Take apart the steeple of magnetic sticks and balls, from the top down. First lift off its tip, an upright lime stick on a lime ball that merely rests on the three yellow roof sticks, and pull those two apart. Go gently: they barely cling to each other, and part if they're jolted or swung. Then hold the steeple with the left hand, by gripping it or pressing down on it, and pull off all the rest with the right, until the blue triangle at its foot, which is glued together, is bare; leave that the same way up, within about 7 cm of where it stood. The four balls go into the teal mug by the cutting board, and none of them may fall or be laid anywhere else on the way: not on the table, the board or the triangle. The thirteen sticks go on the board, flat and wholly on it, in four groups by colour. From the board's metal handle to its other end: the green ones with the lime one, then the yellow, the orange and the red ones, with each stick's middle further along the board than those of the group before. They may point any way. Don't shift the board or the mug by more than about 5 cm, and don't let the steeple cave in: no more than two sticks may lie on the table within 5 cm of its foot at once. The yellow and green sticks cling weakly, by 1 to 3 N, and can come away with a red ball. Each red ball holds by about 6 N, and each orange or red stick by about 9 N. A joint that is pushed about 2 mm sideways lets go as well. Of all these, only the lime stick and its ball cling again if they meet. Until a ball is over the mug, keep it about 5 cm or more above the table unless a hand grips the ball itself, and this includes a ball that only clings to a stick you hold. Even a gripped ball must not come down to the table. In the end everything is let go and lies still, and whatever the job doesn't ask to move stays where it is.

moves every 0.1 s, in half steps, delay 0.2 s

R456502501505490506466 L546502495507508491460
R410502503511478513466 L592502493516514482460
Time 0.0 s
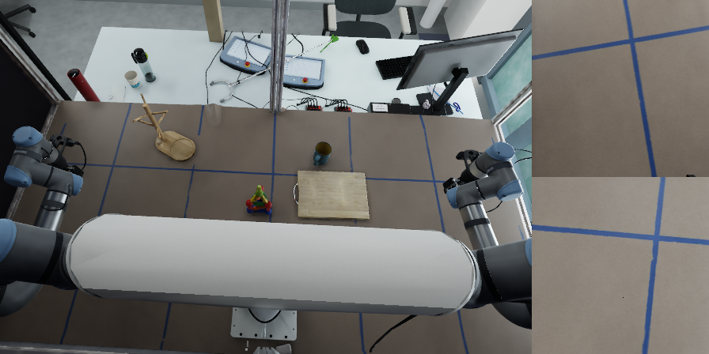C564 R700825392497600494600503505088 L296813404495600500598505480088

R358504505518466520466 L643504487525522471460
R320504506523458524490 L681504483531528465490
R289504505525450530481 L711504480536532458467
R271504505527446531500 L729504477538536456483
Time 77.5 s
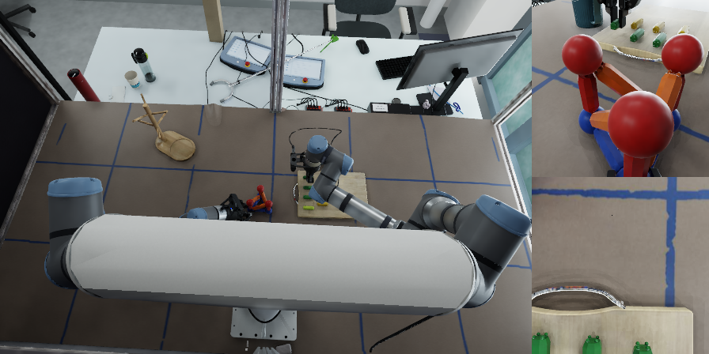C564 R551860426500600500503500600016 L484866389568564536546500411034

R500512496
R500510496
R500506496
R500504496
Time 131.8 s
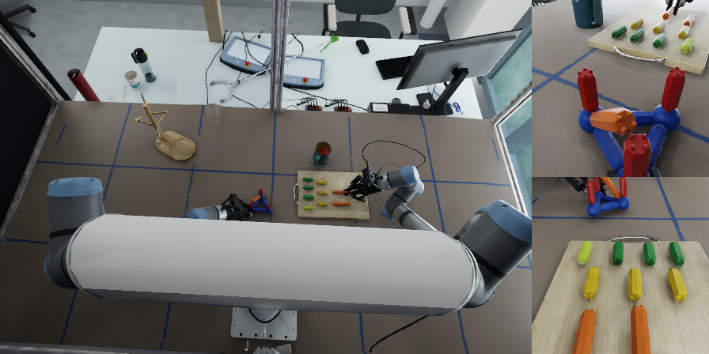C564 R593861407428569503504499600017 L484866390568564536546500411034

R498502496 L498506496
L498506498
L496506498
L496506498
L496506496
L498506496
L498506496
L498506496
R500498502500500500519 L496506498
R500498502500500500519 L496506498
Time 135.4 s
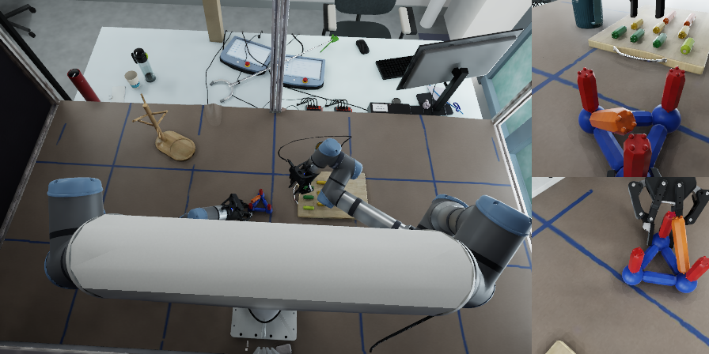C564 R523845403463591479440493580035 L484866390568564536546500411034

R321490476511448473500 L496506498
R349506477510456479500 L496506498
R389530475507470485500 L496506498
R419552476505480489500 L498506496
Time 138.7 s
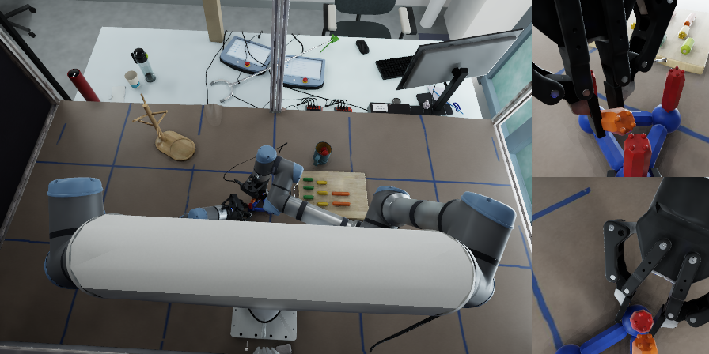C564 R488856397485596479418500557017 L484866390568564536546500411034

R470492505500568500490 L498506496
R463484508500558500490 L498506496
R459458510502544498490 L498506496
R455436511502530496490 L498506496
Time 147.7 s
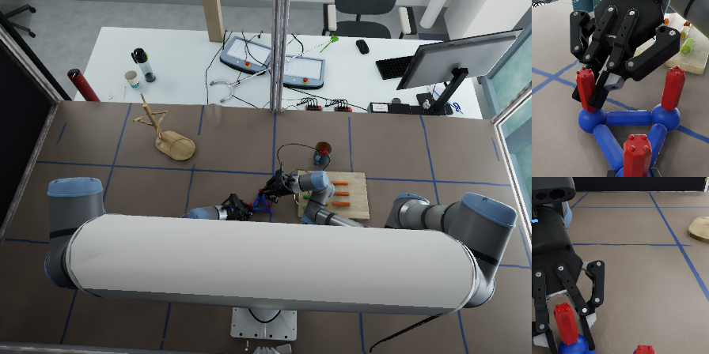C564 R492857406418557504505500600016 L485866390568563536546500411034

R596464510498500460490 L496508496
R628464495496500444490 L496508496
R671474482497500430490 L496508496
R704484473496500420490 L496508496
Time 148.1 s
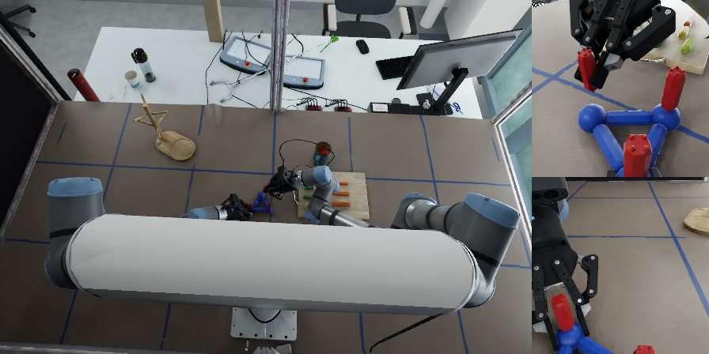C564 R499854408423564504505500600016 L485866390568564536546500411034

R730490466495500414490 L496508496
R743496463495500410490 L496508496
R751496462495500410490 L496508496
R755498462495498408490 L496508496
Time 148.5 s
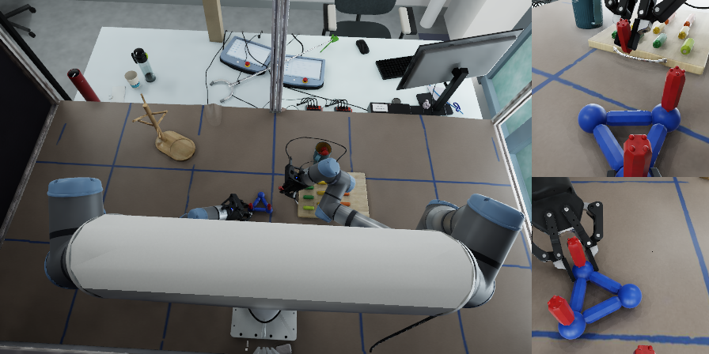C564 R521853406447585503505499600016 L485866390568564536546500411034

R757496462495498408490 L496508496
R757496460495498408490 L496508496
R757496460495498408490 L496508496
R755496460497500408490 L496508496
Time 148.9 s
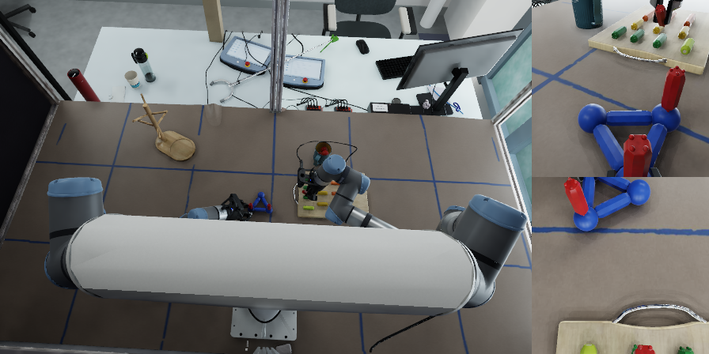C564 R551853402482598501505499600016 L485866390568564536546500411034

R753494462497500408490 L496508496
R747494461495498410490 L496508496
R722504465496498418490 L496508496
R698512468494498426490 L496508496
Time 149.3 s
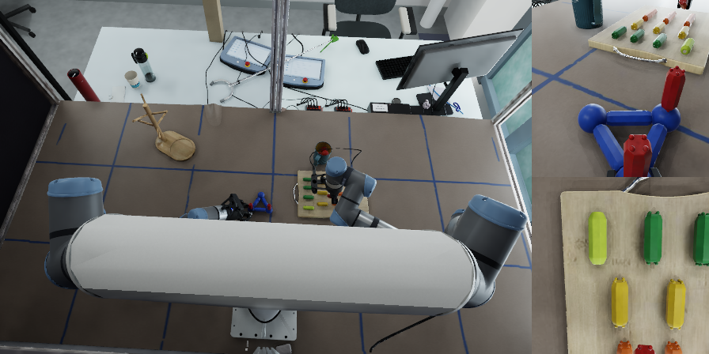C564 R582853397520598500505499600016 L485866390568564536546500411034

R650528475496498444490 L496508496
R609540483498500458490 L496508496
R569550489499500474490 L496508496
R540552494498500484490 L496508496
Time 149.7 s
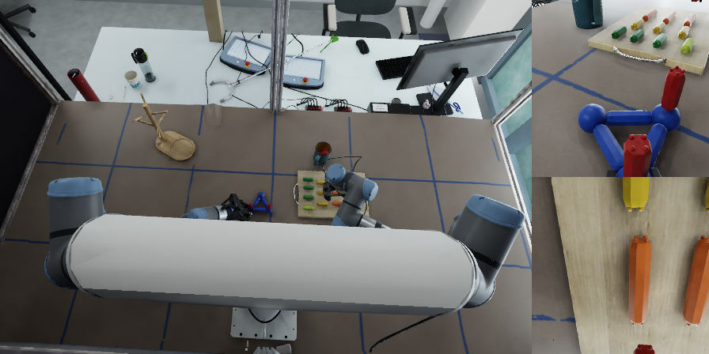C564 R606854394549587498504500600016 L485866390568564536546500411034

R522544496499500492490 L496508496
R510536499 L496508496
R504524500 L496508496
R502516500 L496508496
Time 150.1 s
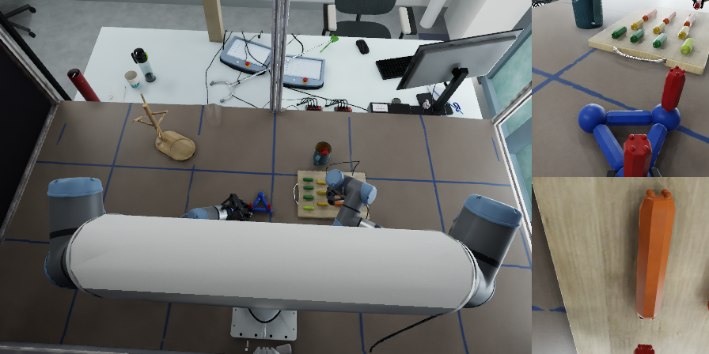C564 R613860393557582498504500600016 L485866390568564536546500411034

R500508500 L496508496
R500506500 L496508496
L496508496
L496508496
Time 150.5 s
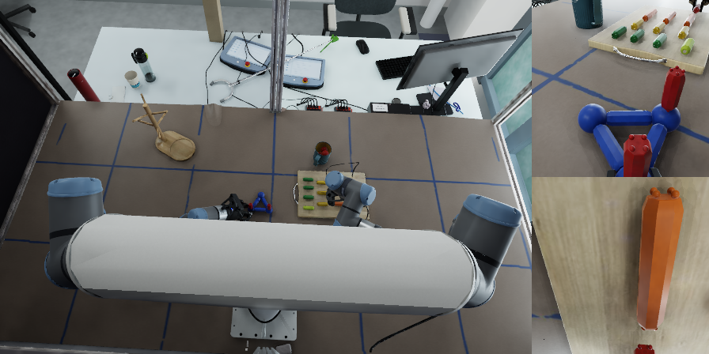C564 R613862392557582498504500600016 L485866390568564536546500411034

L496508496
L496508496
L496508496
L496508496
L496508496
L496508496
L496508496
R500498500500500500519 L496508496
R500498500500500500519 L496508496
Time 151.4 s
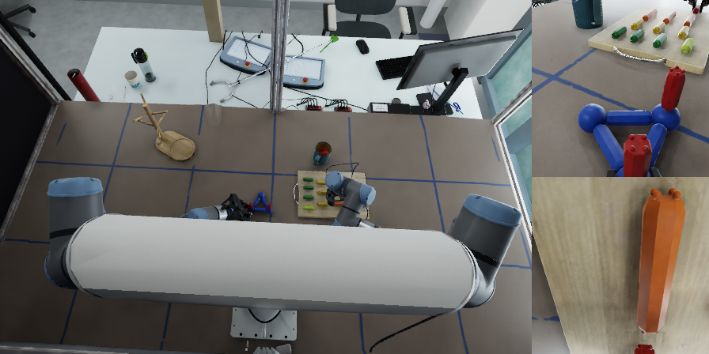C564 R613862392557582498504500600016 L485866390568564536546500411034

R500498500500500500519 L496508496
R500498500500500500519 L496508496
R500500500500500500511 L496508496
L496508496
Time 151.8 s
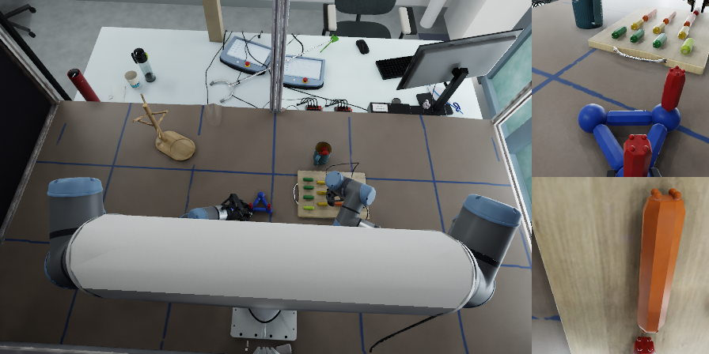C564 R613862392557582498504500600030 L485866390568564536546500411034

L496508496
L496508496
L496508496
L496508496
L496508496
L496508496
R482474498505504508500 L496508496
R461448496508508515500 L496508496
R415444491518516534500 L496508496
R376446485525524550500 L496508496
R333462479535532567500 L496508496
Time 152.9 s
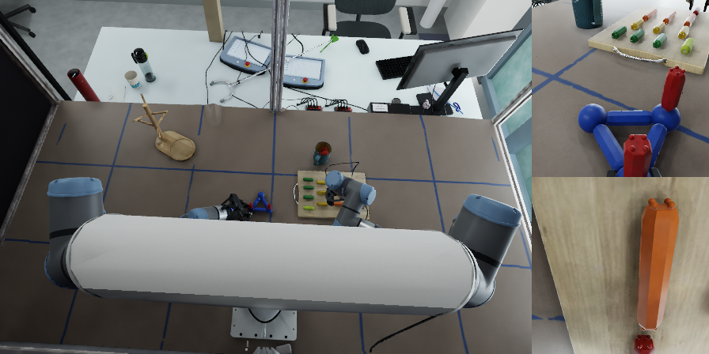C564 R611860392555584498505499600035 L485866390568564536546500411034

R301472476540538578500 L496508496
R278482471543542586500 L496508496
R266484470546544592500 L496508496
R260484468546546594500 L496508496
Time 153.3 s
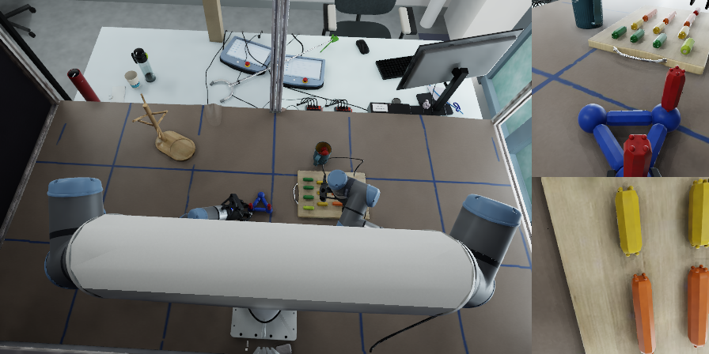C564 R593855391533594506518488598035 L485866390568564536546500411034

R257484467548546596500 L496508496
R257484467548546598500 L496508496
R257482467546546598500 L496508496
R261484466546546598500 L496508496
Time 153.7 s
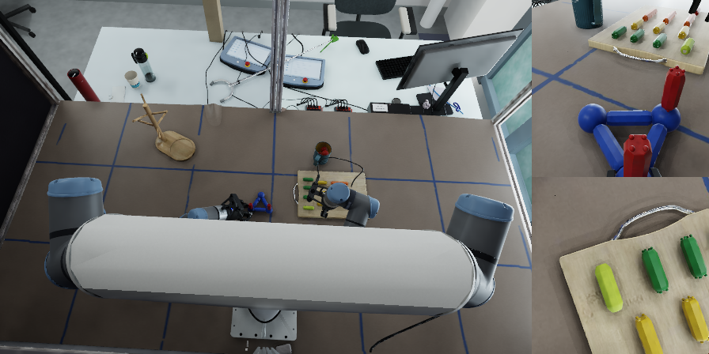C564 R564854388498597523542480589035 L485866390568564536546500411034

R263482466546546598500 L496508496
R276484471544544592500 L496508496
R290484473541542588500 L496508496
R326496486533534571500 L496508496
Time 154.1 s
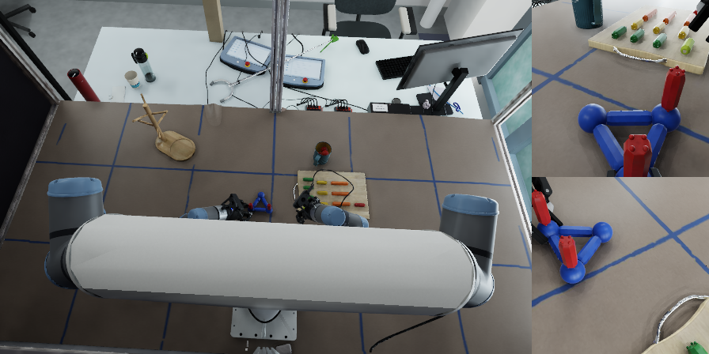C564 R531852384464580548567486573035 L485866390568564536546500411034

R357506499526526556500 L496508496
R395518513516518537500 L496508496
R422526524508510521500 L496508496
R445528528503506512500 L496508496
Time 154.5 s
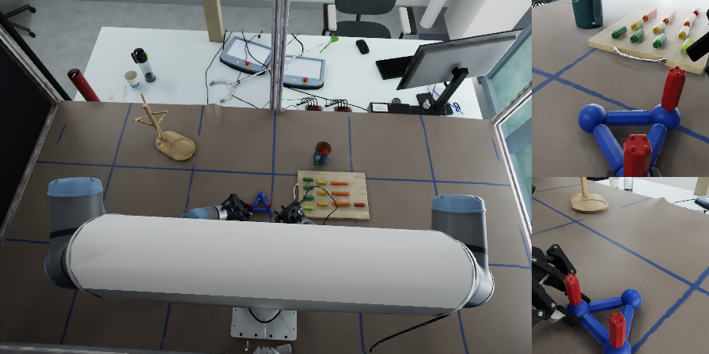C564 R512852383452562562578496563035 L485866390568564536546500411034

R459528528503502506500 L496508496
R472522525 L496508496
R482516522 L496508496
R489510515 L496508496
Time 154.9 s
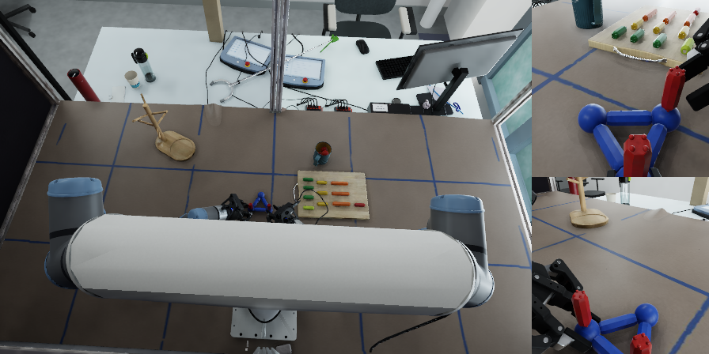C564 R504855386450557565580500561035 L485866390568564536546500411034

R495506509 L496508496
R497502506 L496508496
L496508496
L496508496
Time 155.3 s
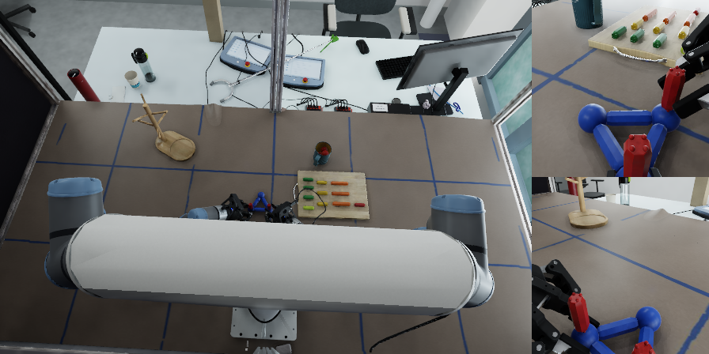C564 R503857388450557566580500560035 L485866390568564536546500411034

L496508496
L496508496
L496508496
L496508496
L496508496
L496508496
L496508496
L496508496
R500500498500500500464 L496508496
R502500498500500500464 L496508496
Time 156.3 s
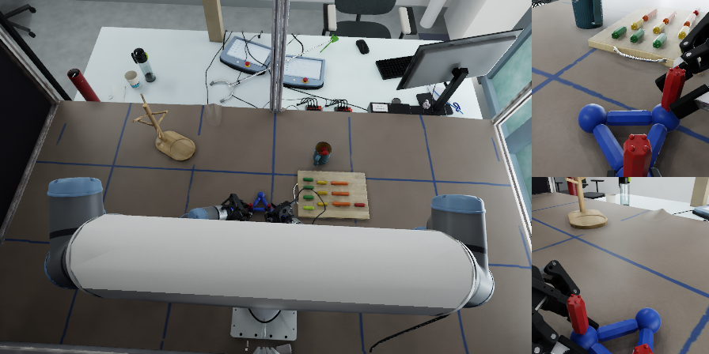C564 R503857389450556566580500560035 L485866390568564536546500411034

R500500498500500500464 L496508496
L496508496
R500500498500500500480 L496508496
R500500498500500500482 L496508496
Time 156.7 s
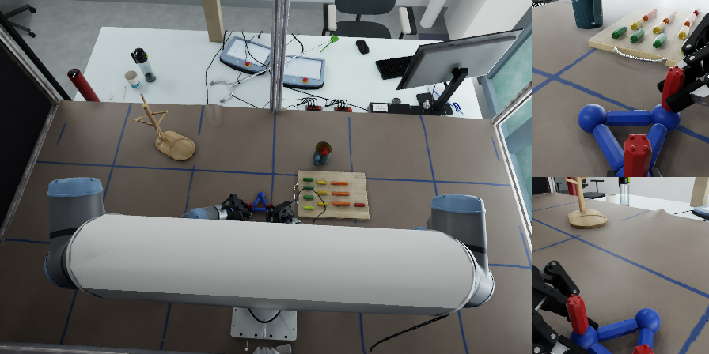C564 R503857389450556566580500560019 L485866390568564536546500411034

R516498498498500500482 L496508496
R530494499498500498482 L496508496
R544482499495496490490 L496508496
R553468503490492483490 L496508496
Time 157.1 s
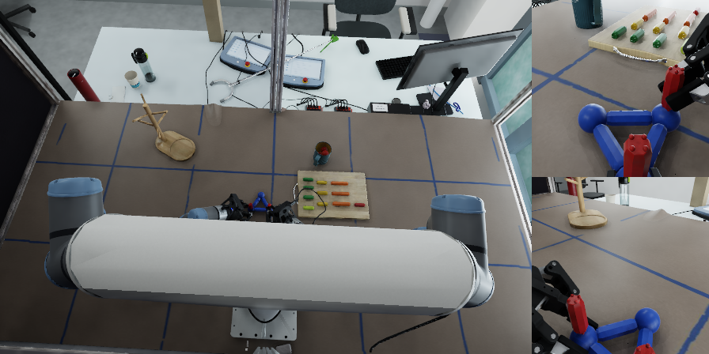C564 R503856388450557566580500560018 L485866390568564536546500411034

R584464514482484466490 L496508496
R610464519475476452490 L496508496
R652474527467470437490 L496508496
R684484531462466427490 L496508496
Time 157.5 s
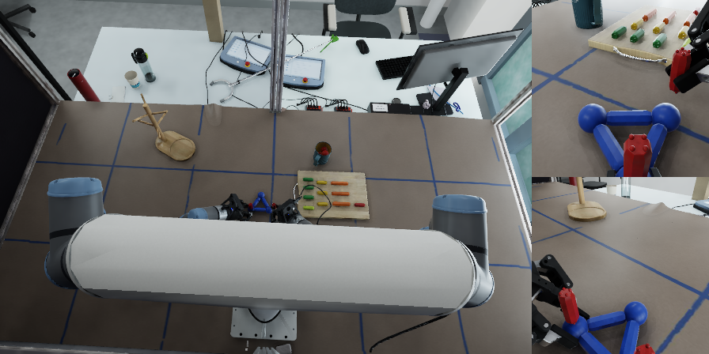C564 R510854388452563562578497563018 L485866390568564536546500411034

R709492535458462420490 L496508496
R725496537455460416490 L496508496
R733498538453460414490 L496508496
R737498538453460414490 L496508496
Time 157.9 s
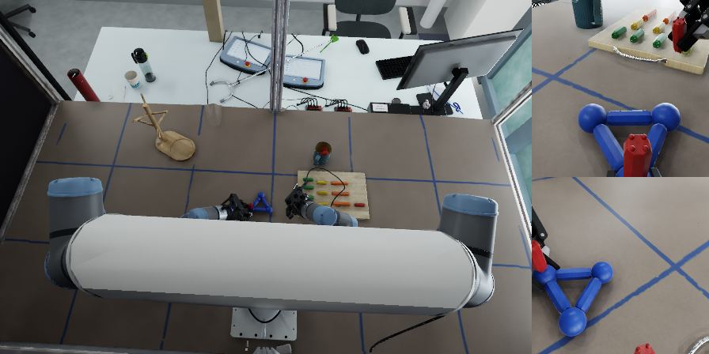C564 R533852393469585543563484576018 L485866390568564536546500411034

R739498538453460414490 L496508496
R739496538453460414490 L496508496
R737494538453460414490 L496508496
R737494540453460414490 L496508496
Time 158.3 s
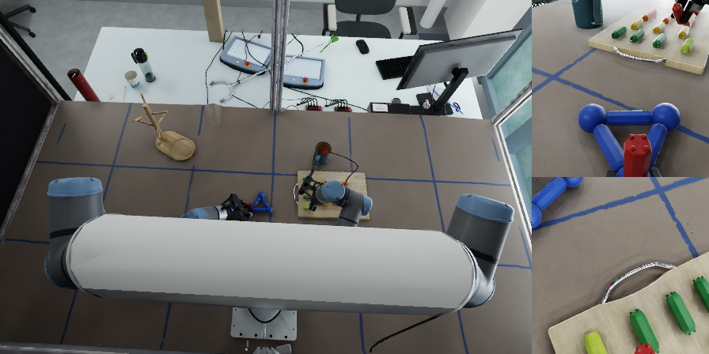C564 R558853397494597525545480587017 L485866390568564536546500411034

R733494540453460416490 L496508496
R729494539453462418490 L496508496
R703504536458466428490 L496508496
R676514532463470437490 L496508496
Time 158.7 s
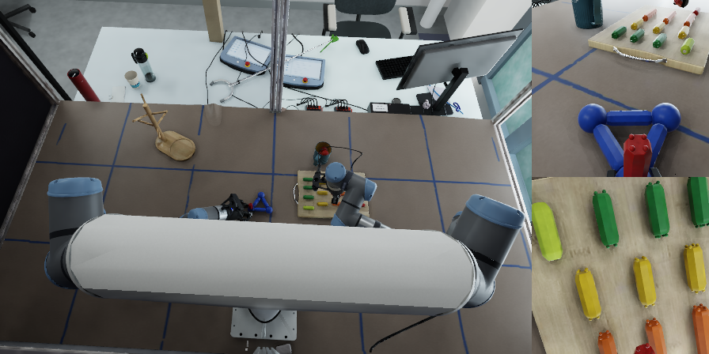C564 R586853402527596508522485596017 L485866390568564536546500411034

R629530523473478453490 L496508496
R592542517482484466490 L496508496
R556546512490490479490 L496508496
R531548507495494488490 L496508496
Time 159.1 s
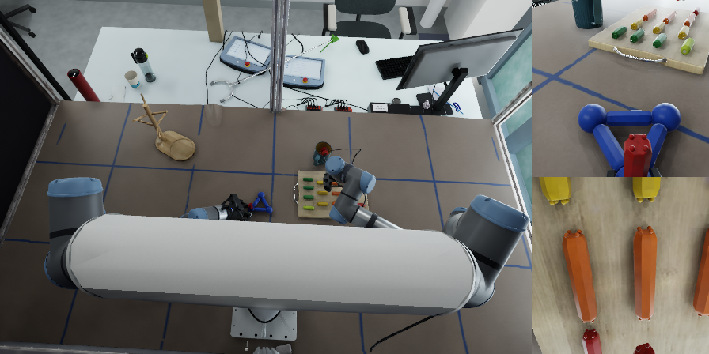C564 R608855405551586499507497600017 L485866390568564536546500411034

R514542503497498494490 L496508496
R504532502 L496508496
R502522502 L496508496
R500512502 L496508496
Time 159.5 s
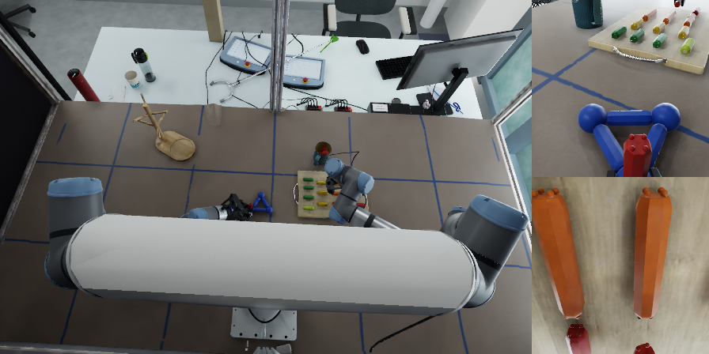C564 R613860406557582499503499600017 L485866390568564536546500411034

R498508502 L496508496
R498504502 L496508496
L496508496
L496508496
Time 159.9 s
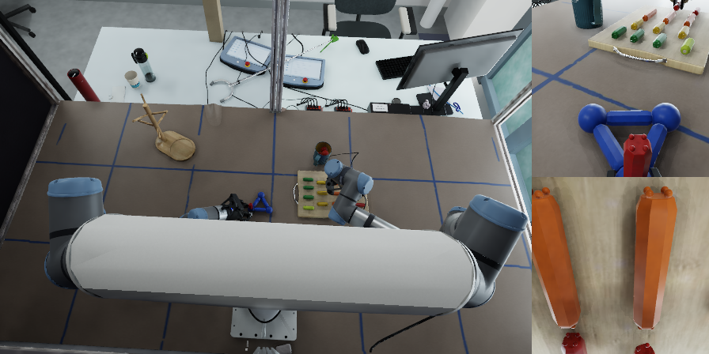C564 R614862406557582498504499600017 L485866390568564536546500411034

L496508498
L496508496
L496508496
L496508496
L496508496
L496508496
L496508496
R500500500500500500518 L496508496
R500500500500500500518 L496508496
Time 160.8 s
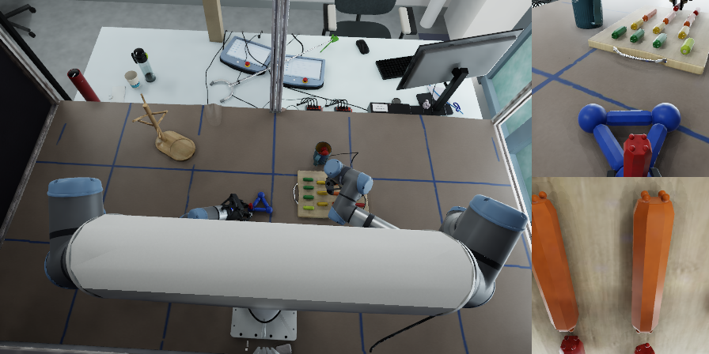C564 R613862406557582498504499600017 L485866390569564536546500411034

R500500500500500500518 L496508496
R500500500500500500518 L496508496
R500500500500500500511 L496508496
R500500500 L496508496
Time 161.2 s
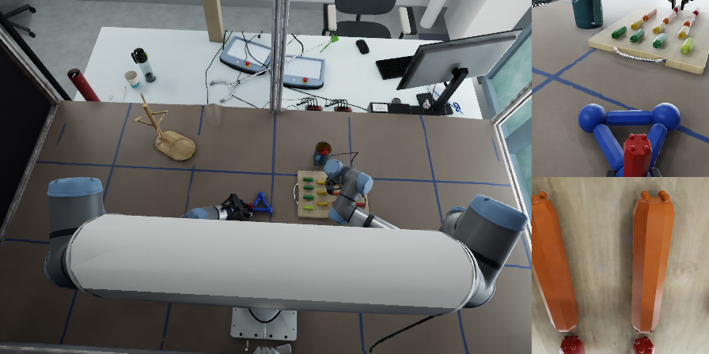C564 R613862406557582498504499600030 L485866390569564536546500411034

L496508496
L496508496
L496508498
L496508498
L496508496
L496508496
R478472496497498508500 L496508496
R455446495496496517500 L496508496
R406440489491490533500 L496508496
R368442487489486549500 L496508496
R323454482486482564500 L496508496
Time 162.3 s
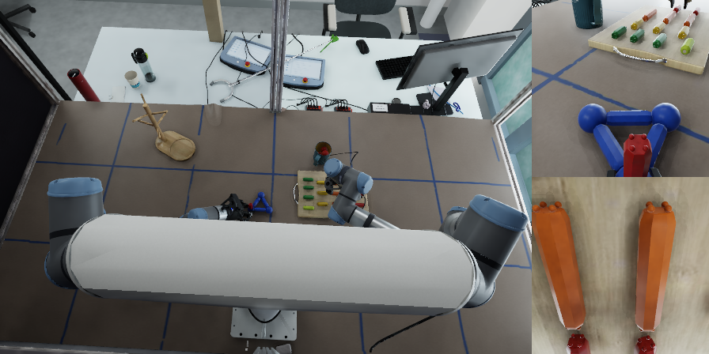C564 R611860406555584498503501600035 L485866390569563536546500411034

R293466479484480576500 L496508498
R272472477482478582500 L496508496
R260474474483478586500 L496508496
R256476475481478588500 L496508496
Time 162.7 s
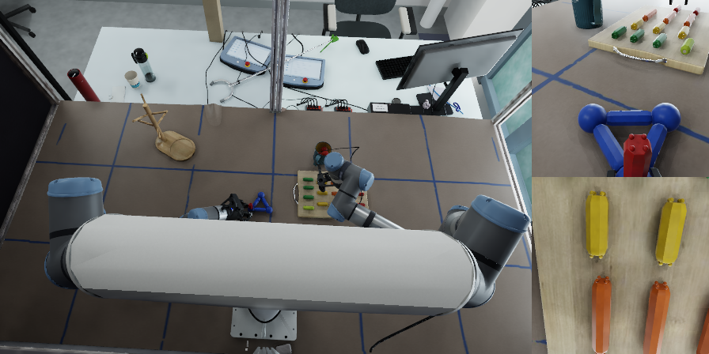C564 R592855404533594496496506600035 L485866390569563536546500411034

R254476473481476588500 L496508496
R254476473481476588500 L496508496
R256476471481476588500 L496508496
R256476471481476588500 L496508496
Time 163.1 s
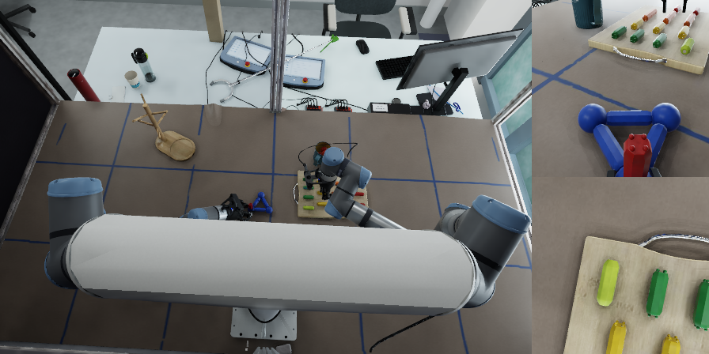C564 R562853400498599489484510598035 L485866390569563536546500411034

R256476469481476588500 L496508496
R257476467481476588500 L496508498
R259476464479476589500 L496508498
R273478465480476582500 L496508496
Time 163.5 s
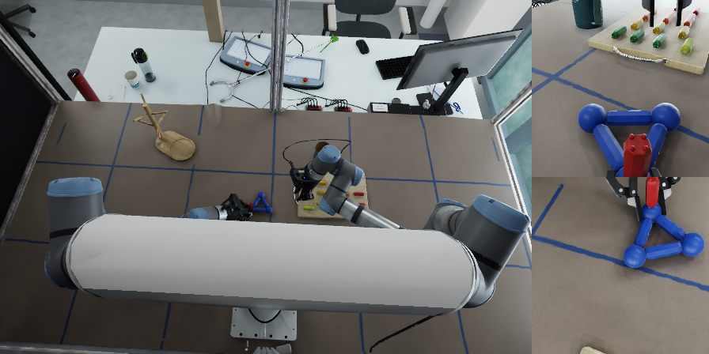C564 R532850398463591480471509595035 L485866390569563536546500411034

R287480464482478578500 L496508496
R315490463484480564500 L496508496
R341500462487484552500 L496508496
R376512462492488535500 L496508496
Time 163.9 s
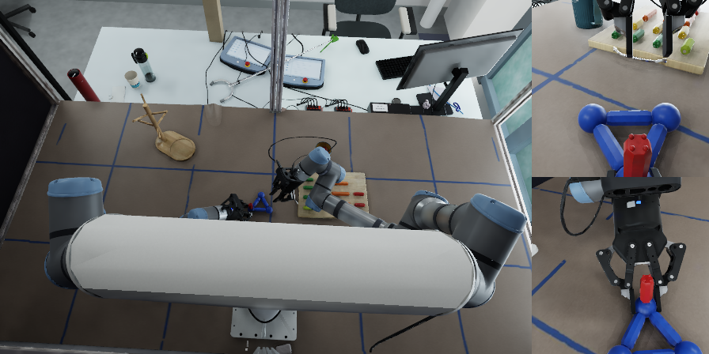C564 R501848394435569469459503591035 L485866390569563536546500411034

R402522466494494523500 L496508496
R429524471497496512500 L496508496
R445526475499498506500 L496508496
R462522482 L496508496
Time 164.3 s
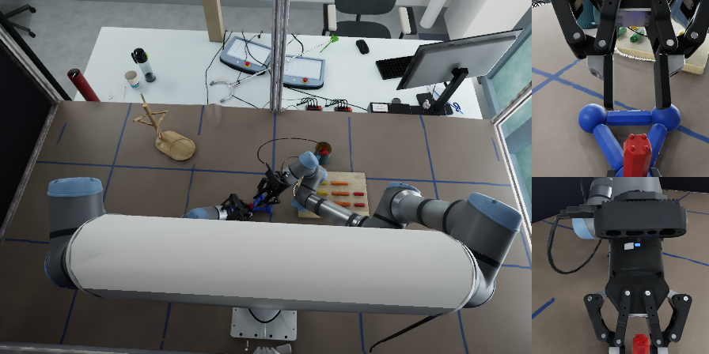C564 R486849390427558463455500589035 L485866390569563536546500411034

R473518487 L496508496
R483512492 L496508496
R489506495 L496508496
R494502499 L496508496
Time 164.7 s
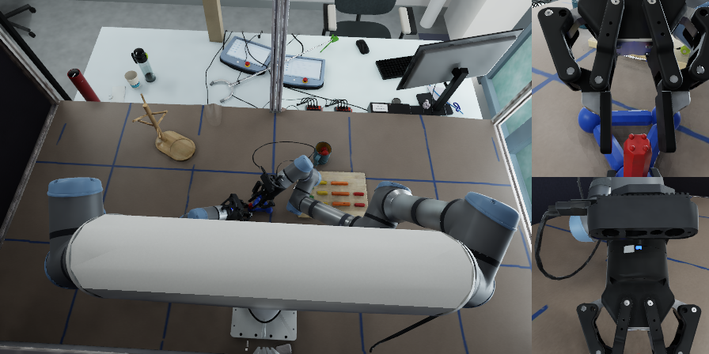C564 R482852388427557463454500589035 L485866390569563536546500411034

R496502498 L496508496
L496508496
L496508496
L496508496
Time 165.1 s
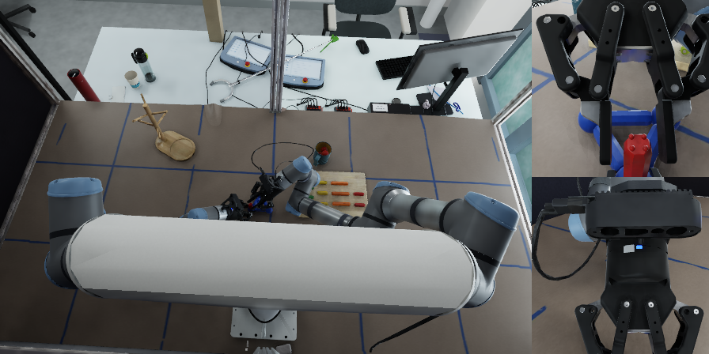C564 R481852387427557463454500589035 L485866390569563536546500411034

L496508496
L496508496
L496508496
L496508496
L496508496
L496508496
R500498500500500500465 L496508496
R500498502500500500465 L496508496
R502500502500500500465 L496508496
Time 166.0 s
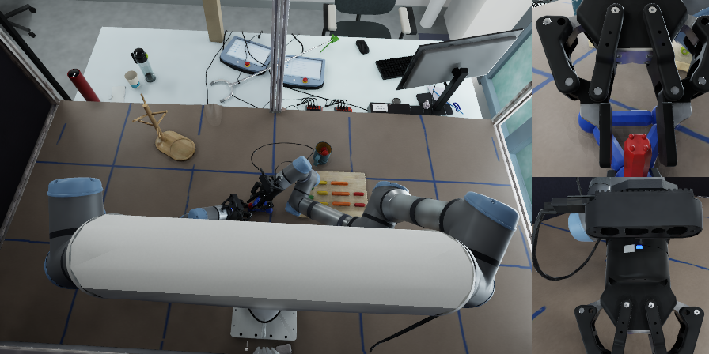C564 R481852387427557463454500589035 L485866390569563536546500411034

R502500502 L496508496
R502500502500502500480 L496508496
R502500502500502500483 L496508496
R508482501500502498483 L496508496
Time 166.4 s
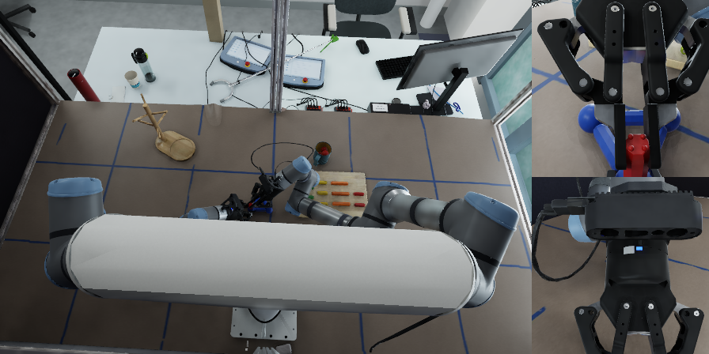C564 R481852387427557463454499589016 L485866390569563536546500411034

R514462501502502496483 L496508496
R537450506502504484490 L496508496
R558442512505506473490 L496508496
R603454526510510457490 L496508496
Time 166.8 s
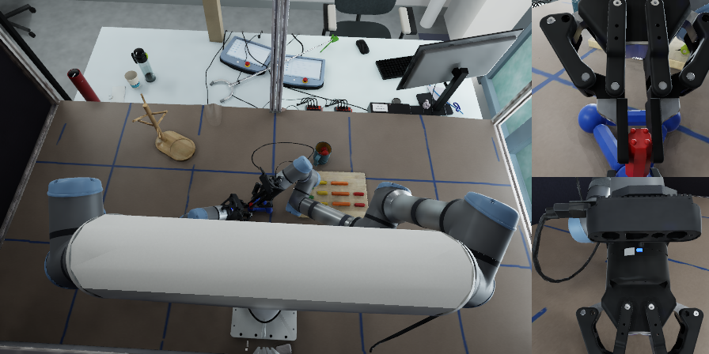C564 R482851387427558463455500589016 L485866390569563536546500411034

R640466536512514444490 L496508496
R680484546515518434490 L496508496
R706496551517518428490 L496508496
R725506553518520424490 L496508496
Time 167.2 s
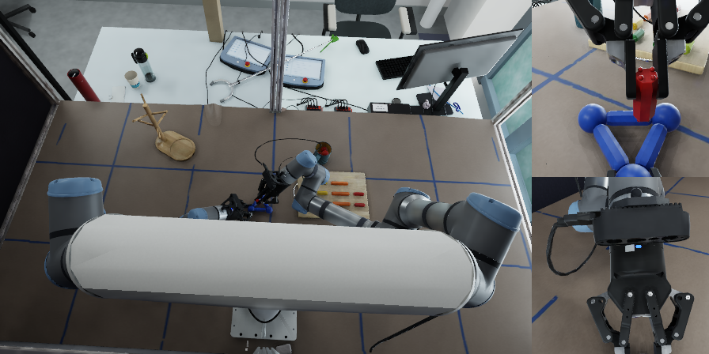C564 R492845390436569468459504591016 L485866390569563536546500411034

R735512556518520422490 L496508496
R739514556518520420490 L496508496
R741514558516520420490 L496508496
R741514558516520420490 L496508496
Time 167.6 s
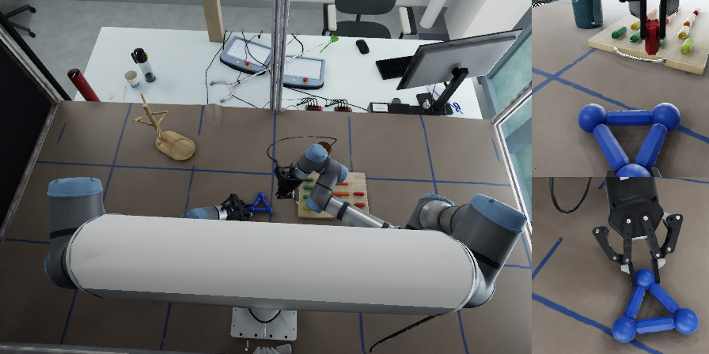C564 R517846397458588478469508595016 L485866390569563536546500411034

R741514558516520420490 L496508496
R741512558516520420490 L496508496
R739512558518518420490 L496508496
R739512560518518420490 L496508496
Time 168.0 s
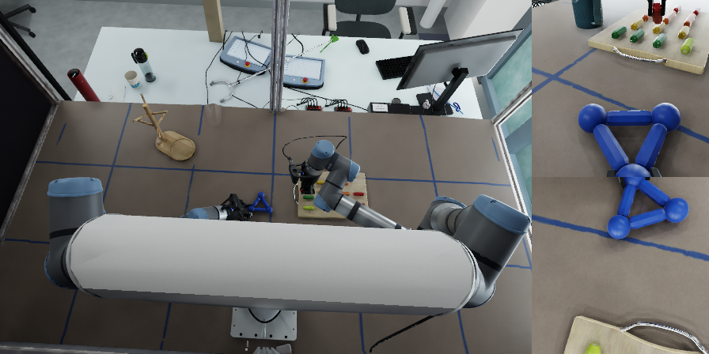C564 R545849404488598487480510598016 L485866390569563536546500411034

R737510560518518420490 L496508496
R733510559516520422490 L496508496
R729508559516520422490 L496508496
R704518551515518430490 L496508496
